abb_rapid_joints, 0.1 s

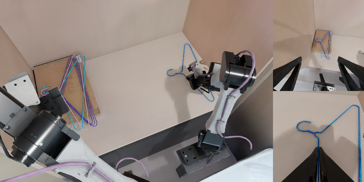R joints -36 120 43 26 -36 -36, 378 -361 13, 75 18 -63, 22 -97 -1, 4. L joints 38 65 105 -83 22 19, 218 299 458, 76 11 -64, 15 -99 1, 89. Camera -110 143 945, 47 -19 -86, -37 -93 0
T_ROB_R: MoveAbsJ [-35.8,119.9,42.6,25.7,-35.8,-35.6], vmax, fine, tool0;
T_ROB_R: g_MoveTo 3.6;
T_ROB_L: MoveAbsJ [37.5,65.2,104.5,-83.1,22.1,19.0], vmax, fine, tool0;
T_ROB_L: g_MoveTo 89.3;

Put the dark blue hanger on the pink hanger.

T_ROB_R: MoveAbsJ [-35.7,114.6,42.5,20.5,-34.7,-35.5], vmax, fine, tool0;
T_ROB_R: g_MoveTo 0.0;
T_ROB_L: g_MoveTo 89.6;
